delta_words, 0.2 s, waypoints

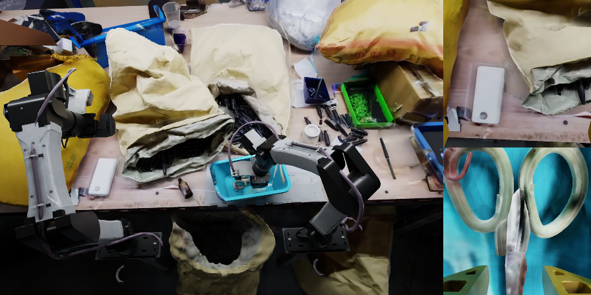R 106 896 384, -12 99 3, -6 -4 100, 34. L -385 622 423, -3 90 44, 100 0 6, 94. Camera 926, -2 87 50, 100 2 0

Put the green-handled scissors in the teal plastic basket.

R right 6 down 5 near 4 cw 1 tipright 1 close 34
